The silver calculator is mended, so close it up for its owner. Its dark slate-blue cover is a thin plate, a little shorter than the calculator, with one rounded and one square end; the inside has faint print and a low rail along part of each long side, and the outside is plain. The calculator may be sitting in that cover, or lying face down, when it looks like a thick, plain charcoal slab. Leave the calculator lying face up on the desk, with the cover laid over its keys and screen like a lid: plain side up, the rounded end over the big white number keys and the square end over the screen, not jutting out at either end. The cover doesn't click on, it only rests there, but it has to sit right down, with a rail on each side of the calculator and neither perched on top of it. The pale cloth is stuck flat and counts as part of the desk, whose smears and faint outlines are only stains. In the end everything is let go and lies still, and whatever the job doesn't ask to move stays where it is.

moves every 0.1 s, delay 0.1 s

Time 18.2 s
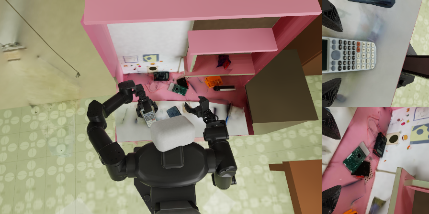C573 R552808363467557575590496543093e585783235 L481837336518589457408500461093e418749307

L501508497
L501506497
L500506498
L500506498
L500504498
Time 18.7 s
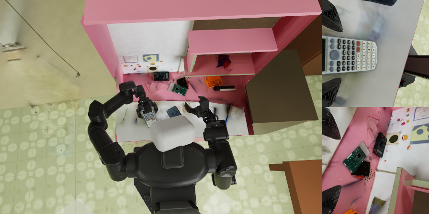C573 R552808363467557575590496543093e585783235 L481840336518589457408500461093e419750307

L501502499
L501502499500500500460
L500502499500500500460
L500501499500500500460
L500501498500500500460
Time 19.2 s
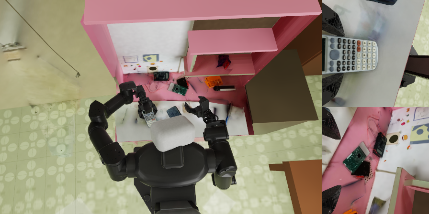C573 R552808363467557575590496543093e585783235 L482840336518589457408500461077e420750307

L500501499500500500460
L499501499500500500460
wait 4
R493506499500499501500 L499497500
R487511498 L499494500
R479520494497499500500 L499488500
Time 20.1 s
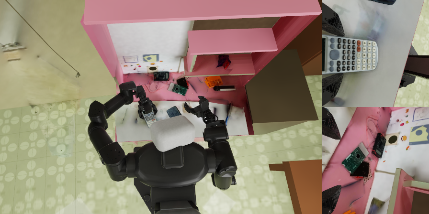C573 R550809363466556576590496543093e585783234 L481840335518588457408500462077e419750307

R473523492497499500500e504499501 L499483501
R471523491497498501500e507499501 L499481503
R473523489497498500500 L493482502
R473524487497499500500 L488483500
R470524486497499500500 L484484500
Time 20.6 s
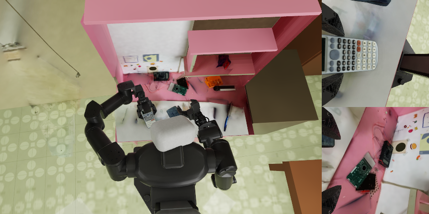C573 R537820359465559573590498545093e585783234 L479833334518588456408500462077e414747305

R480517490497499500500e506500503 L490488501501501500490
R480516489497498500500e510499504 L482491498
R479520487498498499500 L472492494501502499490
R474522483497499500500 L465493494500502500490
R481517486 L467498494
